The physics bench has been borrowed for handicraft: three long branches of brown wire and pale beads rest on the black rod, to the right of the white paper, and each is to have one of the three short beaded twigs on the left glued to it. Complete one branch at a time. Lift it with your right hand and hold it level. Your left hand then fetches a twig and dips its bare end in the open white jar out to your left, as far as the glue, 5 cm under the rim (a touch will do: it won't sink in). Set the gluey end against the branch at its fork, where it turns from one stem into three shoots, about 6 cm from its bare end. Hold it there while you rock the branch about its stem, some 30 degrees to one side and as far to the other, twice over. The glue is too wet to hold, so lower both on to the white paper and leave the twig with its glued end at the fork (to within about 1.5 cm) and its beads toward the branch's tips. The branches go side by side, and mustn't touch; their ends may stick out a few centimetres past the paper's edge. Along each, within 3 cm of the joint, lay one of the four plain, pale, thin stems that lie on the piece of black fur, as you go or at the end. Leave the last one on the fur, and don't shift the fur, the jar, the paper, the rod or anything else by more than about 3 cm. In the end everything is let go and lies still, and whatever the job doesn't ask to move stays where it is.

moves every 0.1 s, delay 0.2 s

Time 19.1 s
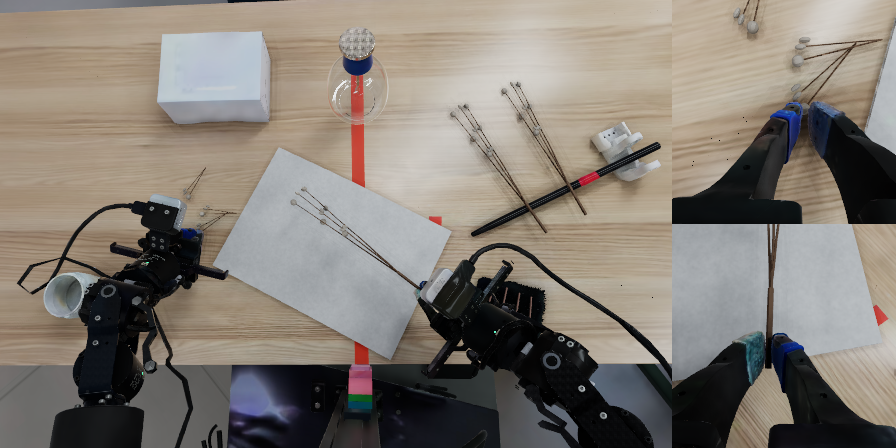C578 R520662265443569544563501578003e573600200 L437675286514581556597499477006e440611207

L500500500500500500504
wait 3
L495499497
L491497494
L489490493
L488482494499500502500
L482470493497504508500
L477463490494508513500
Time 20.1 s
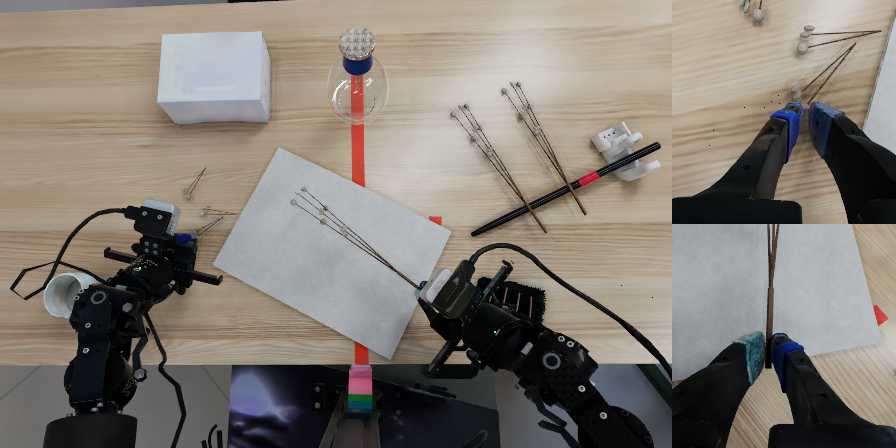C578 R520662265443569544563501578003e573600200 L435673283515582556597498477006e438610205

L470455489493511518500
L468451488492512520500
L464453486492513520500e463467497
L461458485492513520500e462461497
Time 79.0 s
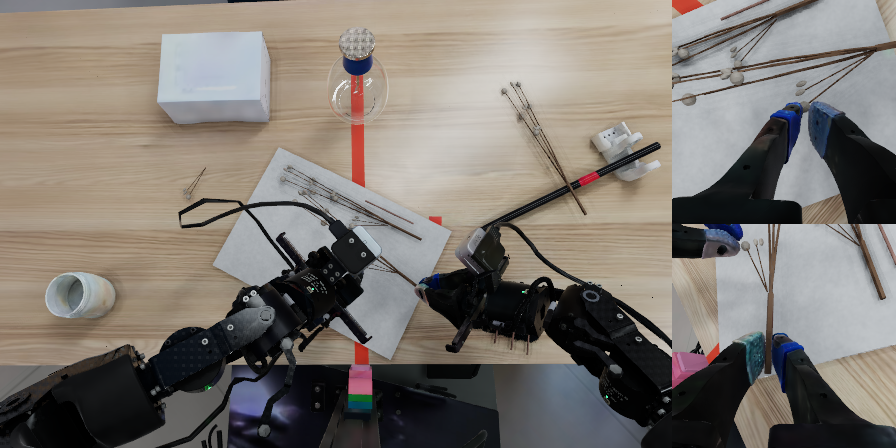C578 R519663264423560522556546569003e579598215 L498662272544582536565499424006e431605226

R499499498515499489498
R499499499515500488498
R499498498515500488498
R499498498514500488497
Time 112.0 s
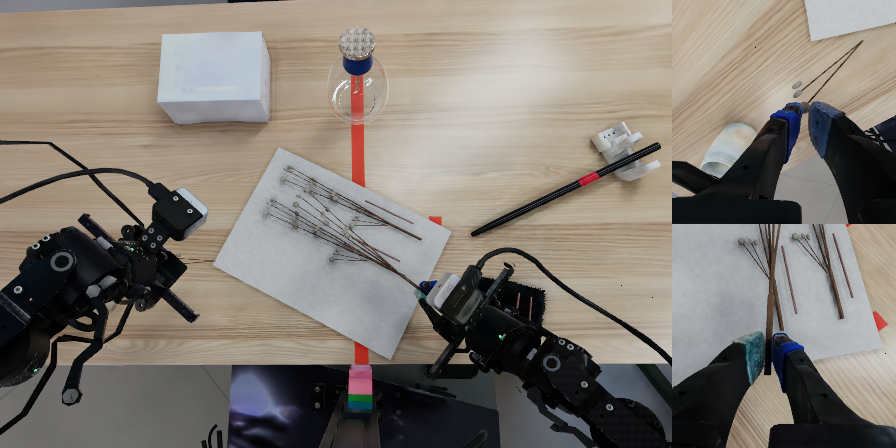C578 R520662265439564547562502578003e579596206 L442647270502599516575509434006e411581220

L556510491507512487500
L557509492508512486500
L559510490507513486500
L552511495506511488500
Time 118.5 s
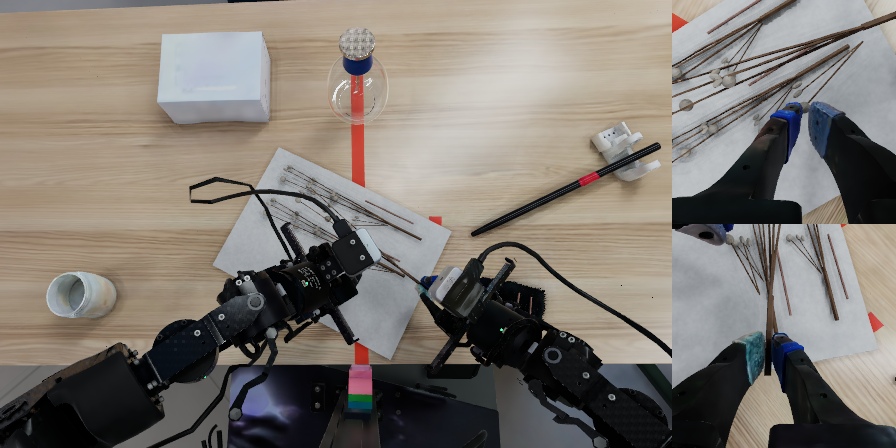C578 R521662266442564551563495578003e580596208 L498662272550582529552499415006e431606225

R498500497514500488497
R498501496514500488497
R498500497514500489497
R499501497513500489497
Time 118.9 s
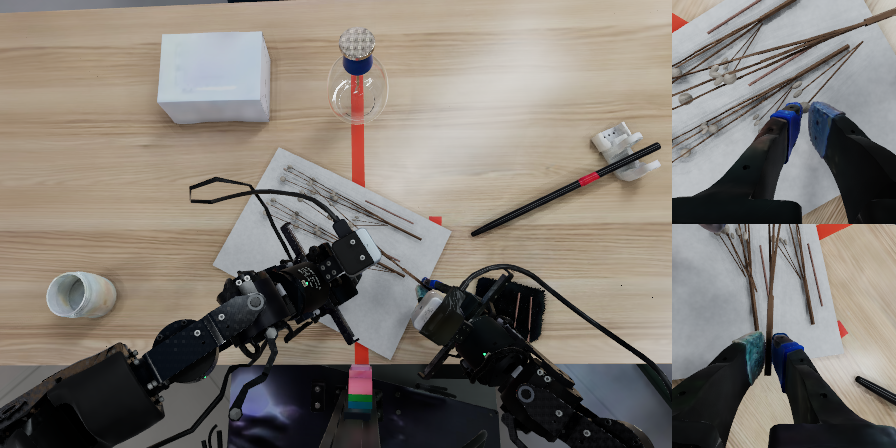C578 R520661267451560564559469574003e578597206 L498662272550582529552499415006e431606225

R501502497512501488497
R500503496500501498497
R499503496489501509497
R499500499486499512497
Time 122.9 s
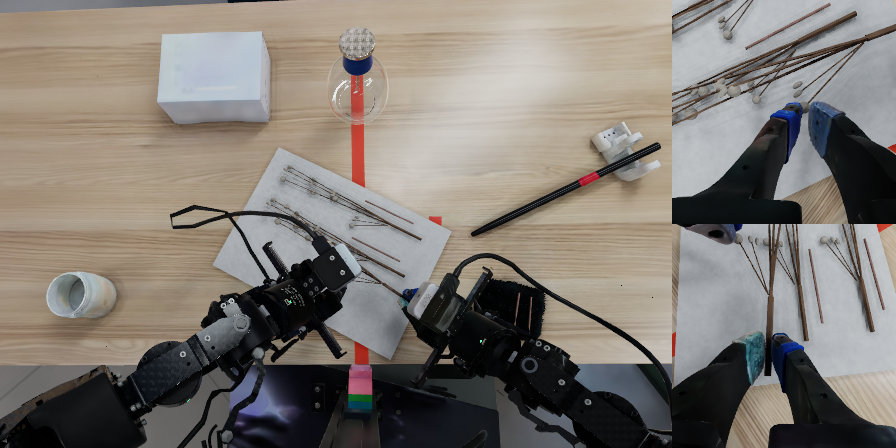C578 R513665262435563543555500583003e578599211 L492665268548581534560498420006e427603219

R486506494499495501497 L483507490500495501500
R490507497500496501497 L487508493500497501500
R491508498500497501497 L488509494500497501500
R491509497500497501497 L488509494
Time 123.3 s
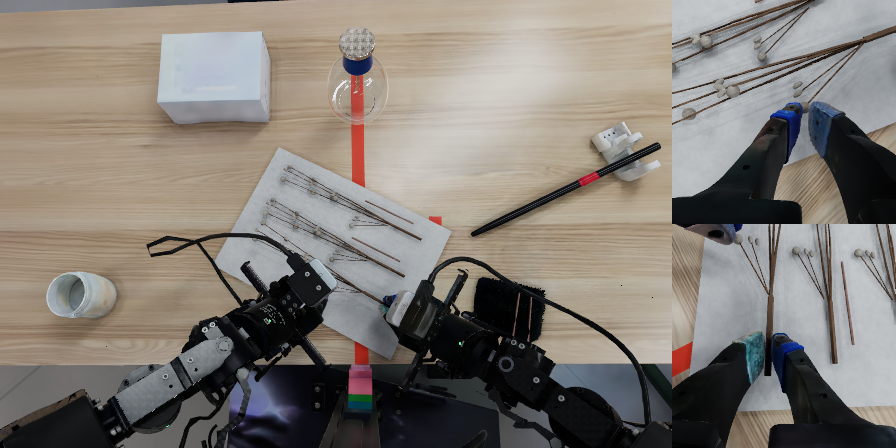C578 R507668260431562538549501587003e575602212 L486668263545581537565498424006e424601215

R493506498 L490508495500498501500
R496506500 L493508498
R498507501 L495508499
R499507501500499501497 L497509499
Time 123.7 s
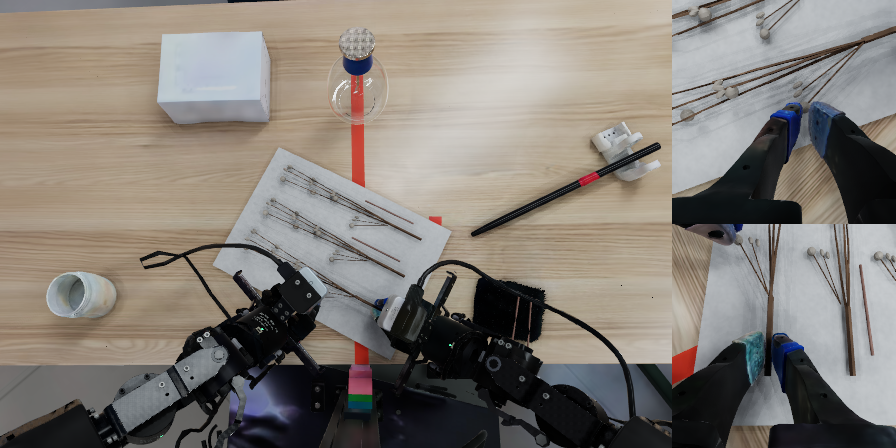C578 R505671259430561536547501588003e573603212 L483670262544581538567498426006e424601214

R499507501 L499508498
R499507501 L500507498
R499504501 L500505498
L500502498
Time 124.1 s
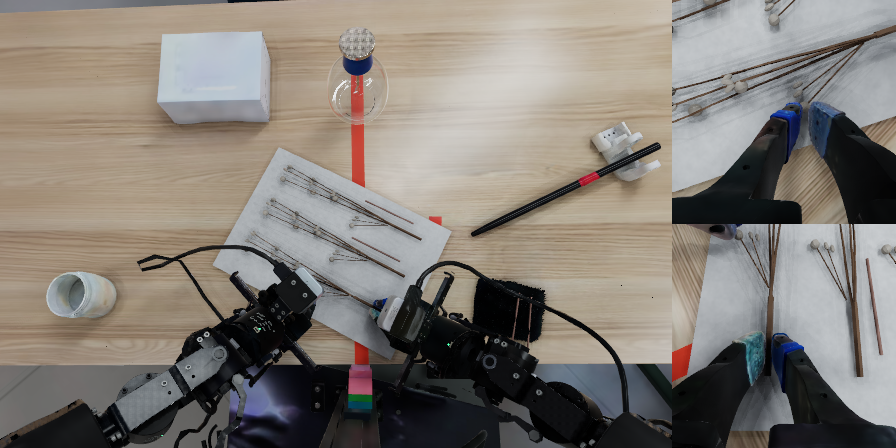C578 R504673259429561536546502589003e571605213 L481673262543582539568499427006e424601214

L500501498
L500501498
L500501498
L500501498
hold
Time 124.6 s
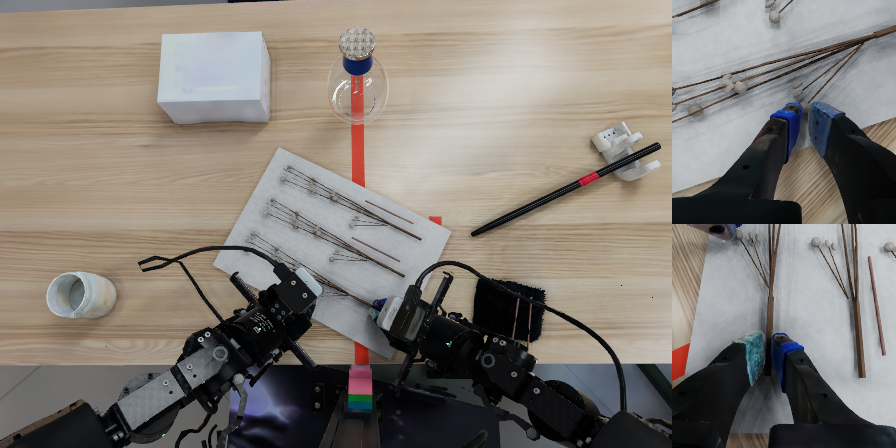C578 R504674259429561536546502589003e571605213 L481673262543581539568500427006e424601214

hold
hold
hold
R500500500501500500514 L500501500500500500514
R500500500501500500510 L500501500500500500509
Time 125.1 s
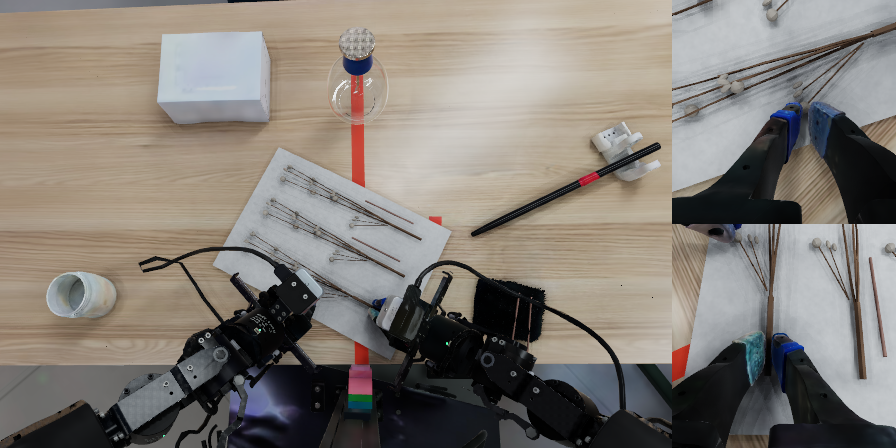C578 R504674259429561536546502589003e571605213 L481674262543582539568499427006e424602213

R500500500500500500506
hold
hold
hold
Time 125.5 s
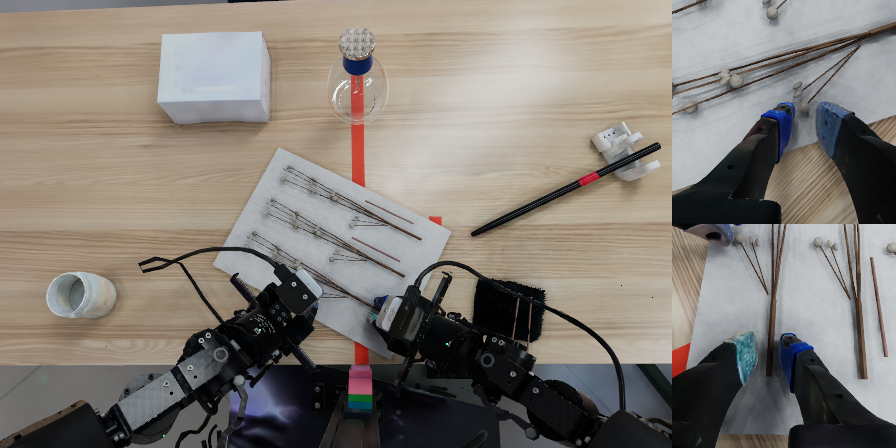C578 R504674258429561535546502589013e571605213 L481674262542582539568499427015e424601213

R500493500 L500492500
R500485500 L500484500
R507484498499506500500 L493471503
R515490495497512499500 L484464505
R521491492496517498500 L472454510500498502500
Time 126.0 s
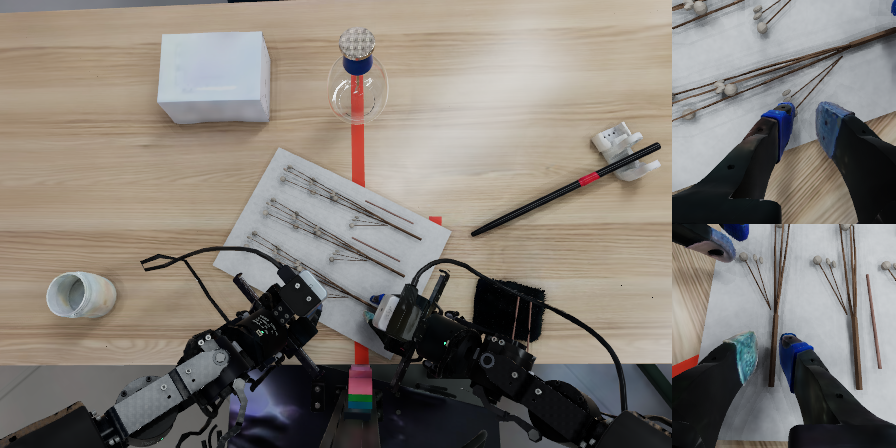C578 R504669259429560538548502587013e573603211 L483668261545581538567498426015e421598213

R525489492496520498500 L464449511500498502500
R527489490495522498500 L452463515501498503500
R528490489495522498500 L444482516500499504500
R529492488495521498500 L446495514499498504500
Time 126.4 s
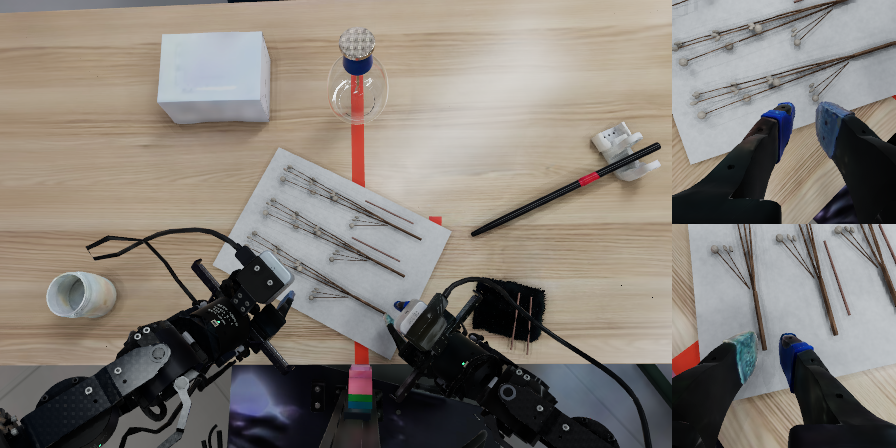C578 R512666257442564551568505573013e576599205 L474652265545581539569497427015e414587213

R531495488495522498500 L452499514500497504500
R532496488496522498500e499486477 L465500510500498503500
R532497488496521498500e497487477 L473499508
R533497488495522498500 L485499505
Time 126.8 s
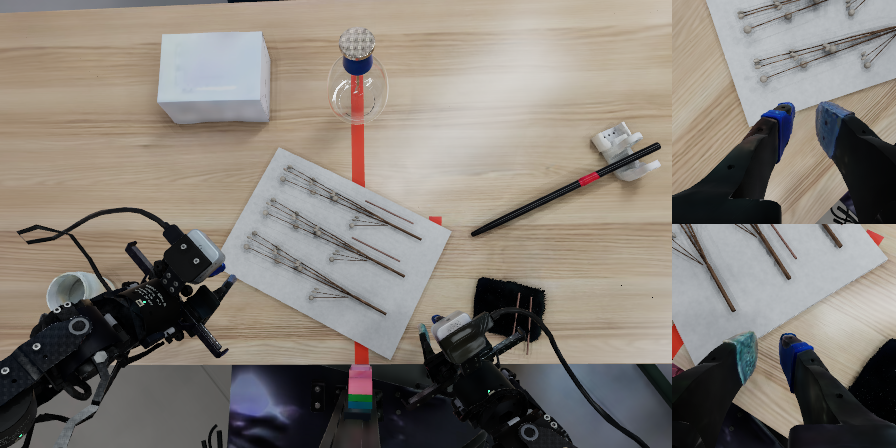C578 R527664252465570563590506543013e578592196 L455649269542582539570498429015e409574213

R531496488496523498500 L492499504
R531496489496522498500 L498498502
R530497488496522499500 L498498502
R529497490497520498500e485492478 L498498502
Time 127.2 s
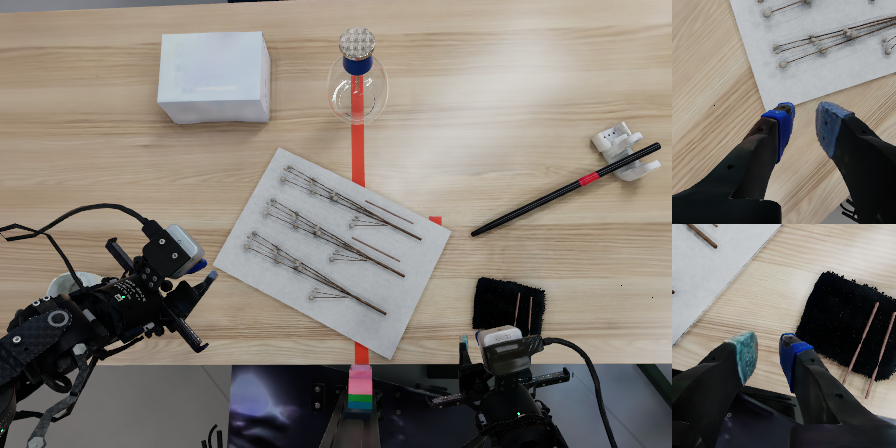C578 R539663249486574565599505516013e577588189 L451649270541583539570499429015e408572213

R525497490496518499500e482494477 L498498502
R522498492496516499500 L498499502
R518499494498513499500
R511505497499507499500
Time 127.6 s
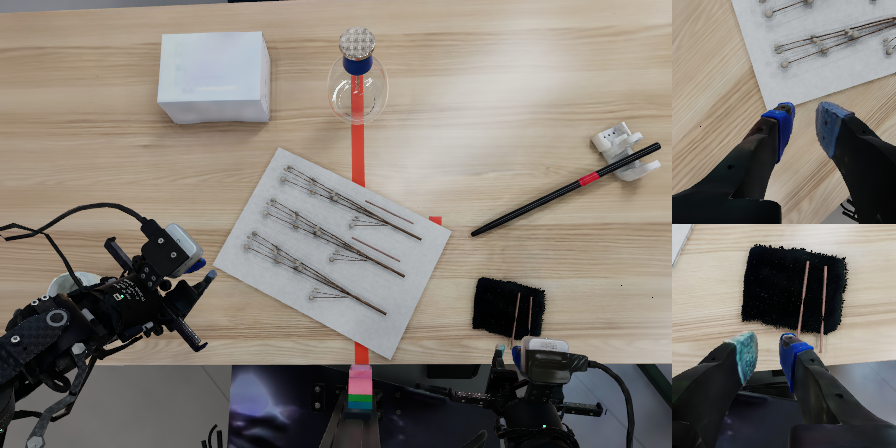C578 R551662245508578562599502485013e572586181 L451649270541583539570499429015e408572213

R505510500e486507494
R503508500e488506495
R502503501
R502500501
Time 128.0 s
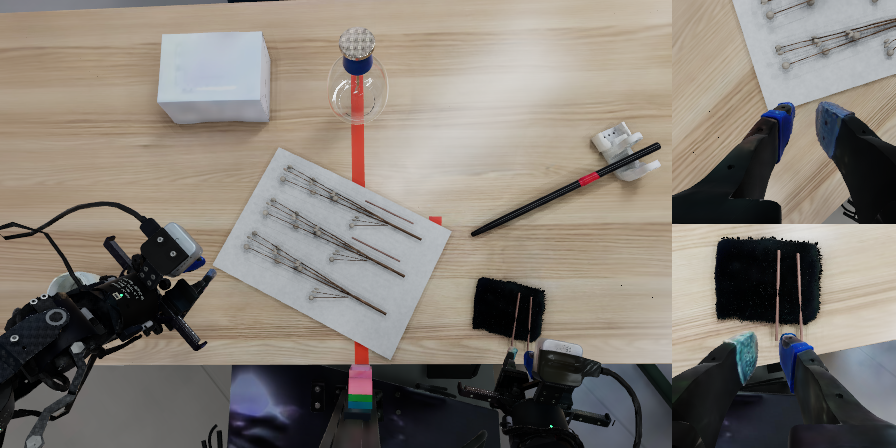C578 R553664244512579561598502478013e569586179 L451649270541583539570499429015e408572213

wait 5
R500508501
R501514502
R501516502
R499509501
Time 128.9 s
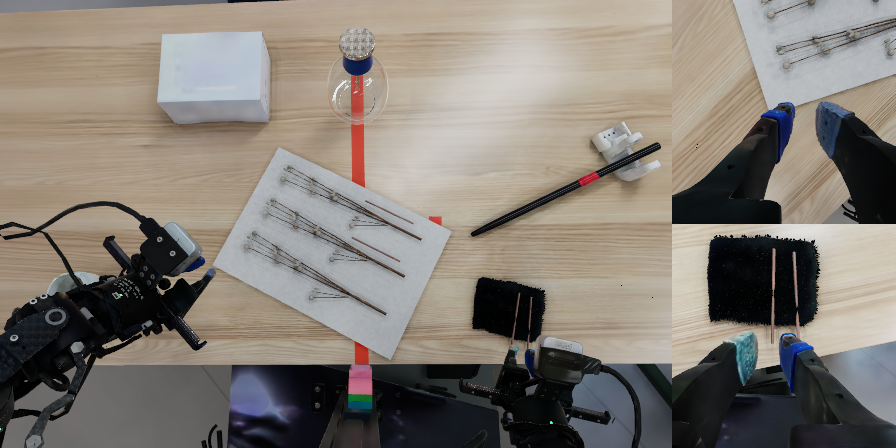C578 R555666245513579561598501479013e567588179 L451649270541583539570499429015e408572213

R499507501e489506498
R499508501e488506497
R501509501
R501506501
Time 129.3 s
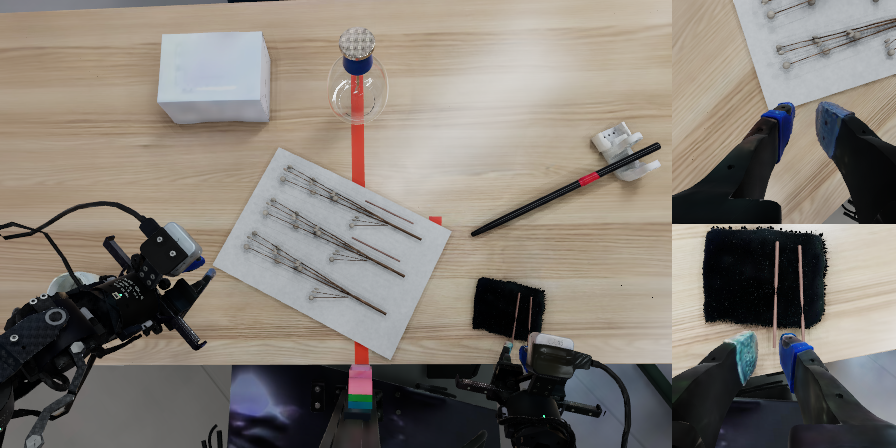C578 R554671245512579561598501479013e565591179 L451649270541583539570499429015e408572214

R500505502
R499506501
R500507503
R500505502
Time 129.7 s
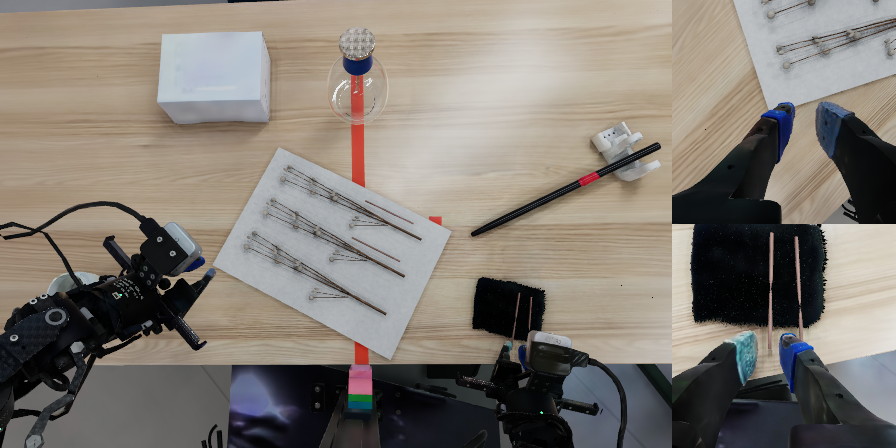C578 R555673246513579560598501479013e563593180 L451649270541583539570499429015e408572214

R499502501500501501495
R499500500500501501495
R499500500500500500494
R498500500500500500495
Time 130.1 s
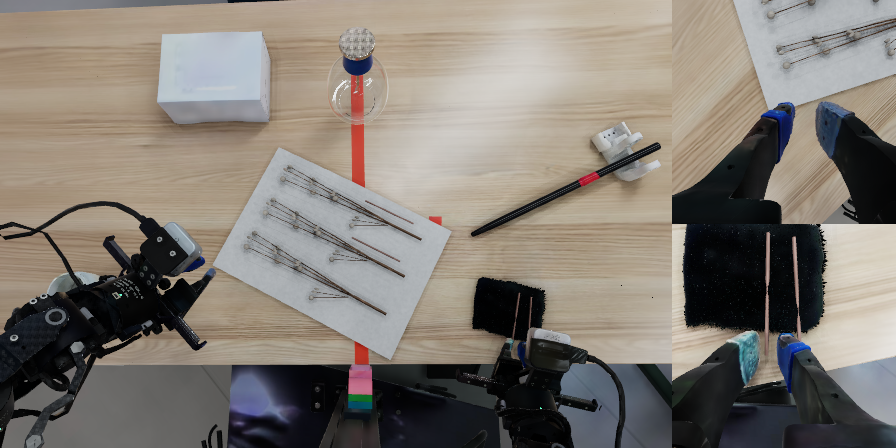C578 R555674246513579560598500478007e563594180 L451649270541583539570499429015e408572214

hold
hold
hold
hold
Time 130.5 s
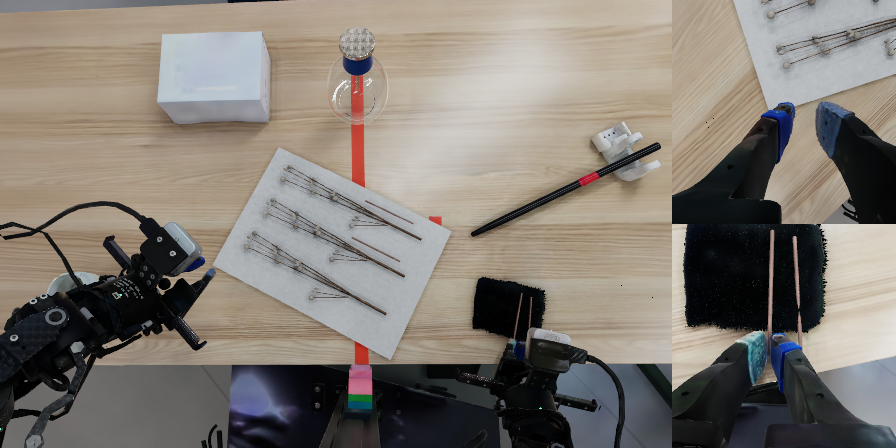C578 R555674246513579560598501478001e563594180 L451649270541583539570499429015e408572214

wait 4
R500492500
R500485500
R493484502500493500504
R488486504499487499500
R481486508499482499500
R474486508498478500500e515495507
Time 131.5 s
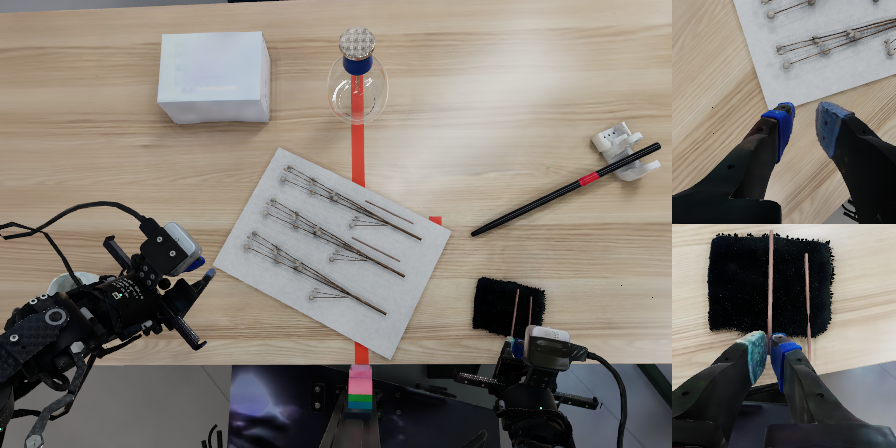C578 R553669248510578561599501483001e565592180 L451649270541583539570499429015e408572214

R472489509499476500500e514498510
R472493510499476500500
R473497511499475500500
R474498512499475499500
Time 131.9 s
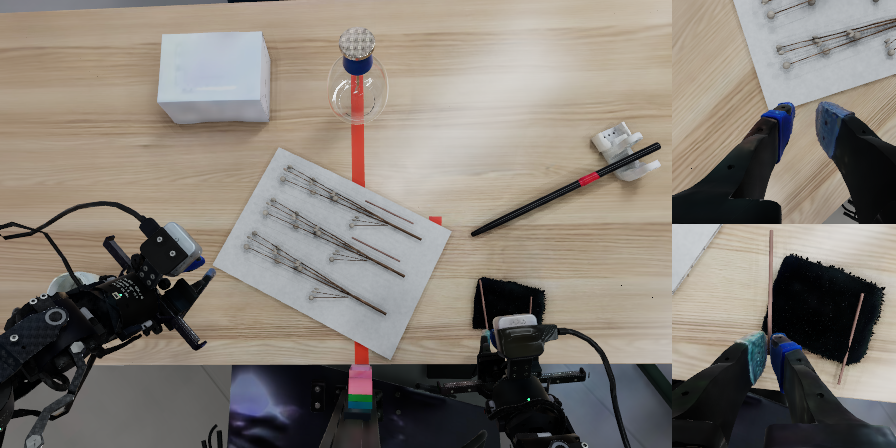C578 R541665251489580558598500518001e571591185 L451649270541583539570499429015e408572214

R474500510499476499500
R473500510499476499500
R474502510499476499500
R476502510499476499500
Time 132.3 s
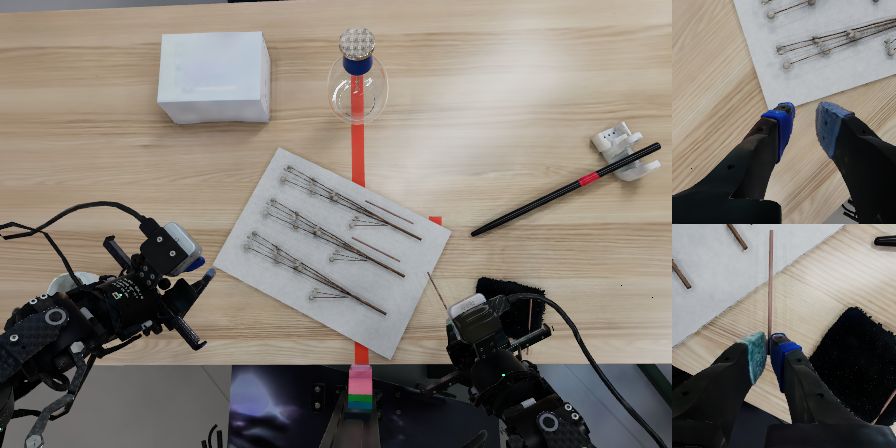C578 R528664255470581550586501551001e574595193 L451649270541583539570499429015e408572214

R477502509499477498500
R478502510499477498500
R478505509499480499500
R478506509499482499500
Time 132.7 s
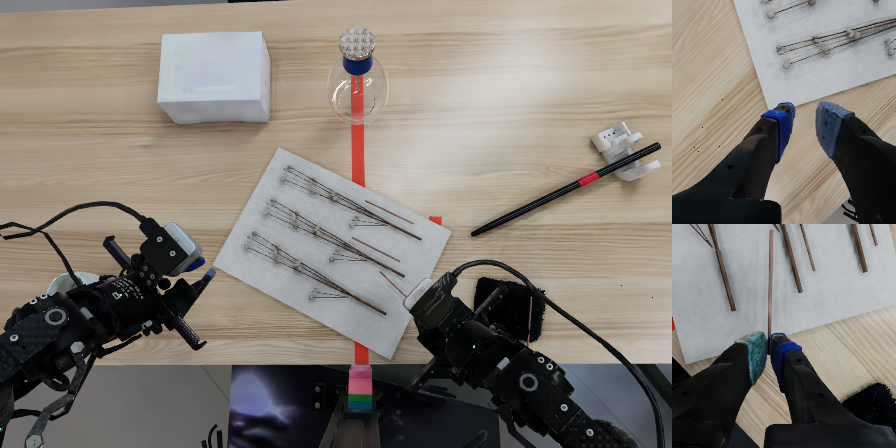C578 R518665259456582536564501577001e574600203 L451649270541583539570499429015e408572214

R479511507498487499500
R481515509499492499500
R488516504499496499500
R494515501
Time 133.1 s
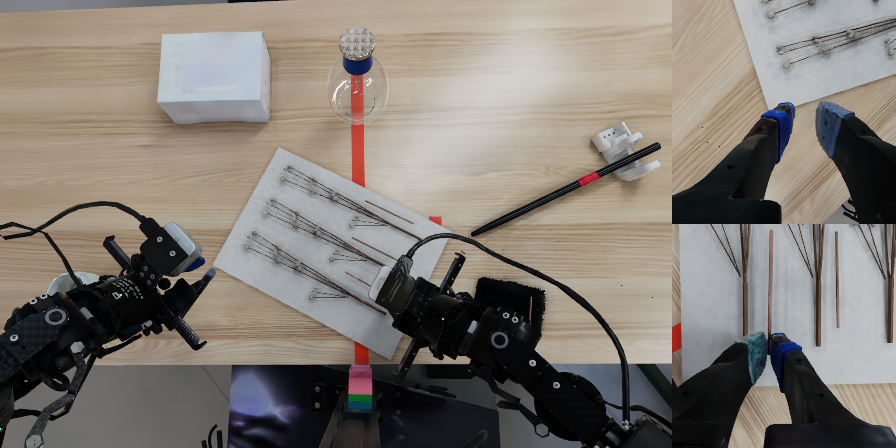C578 R508668263450583526548501588001e570605211 L451649270541583539570499429015e408572214

R499514499
R500513499
R501508499
R501503500
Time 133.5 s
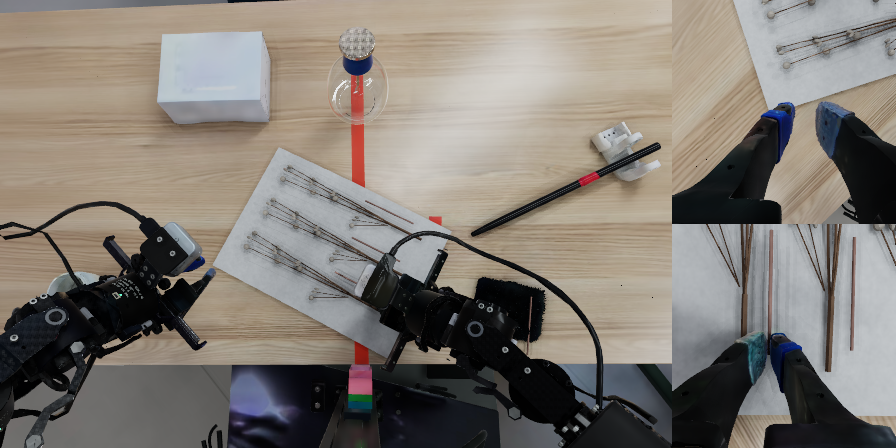C578 R507674263451583525547501588001e566608213 L451649270541583539570499429015e408572214

hold
hold
hold
hold
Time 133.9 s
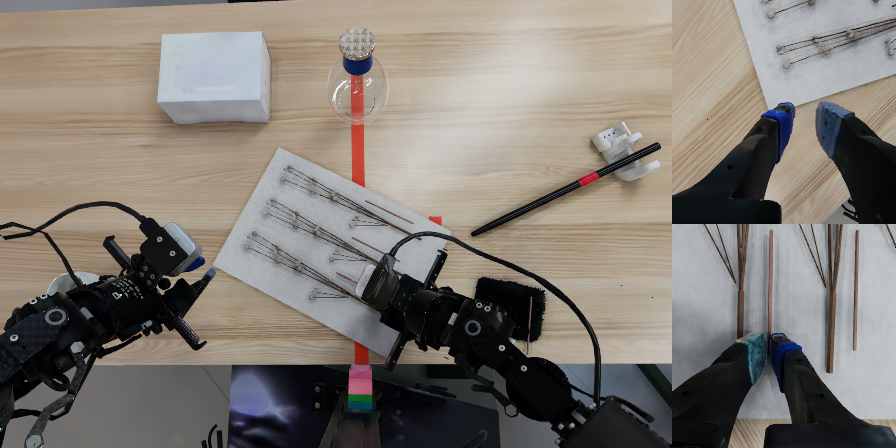C578 R507674263451583525547501588001e566608213 L451649270541583539570499429015e408572214

hold
hold
R500500500500500500514
R500500500500500500508
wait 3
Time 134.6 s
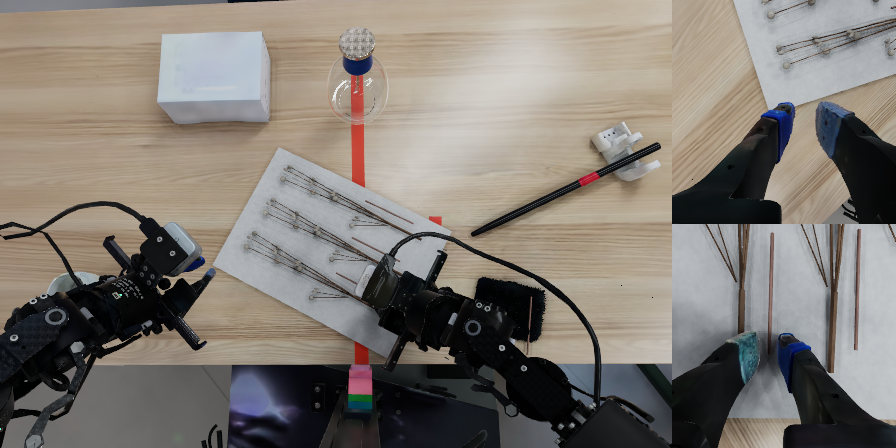C578 R507674263451583525547501588009e566608213 L451649270541583539570499429015e408572214

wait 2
R500493500
R500486499
R504477499501501500500
R512474499500503499500
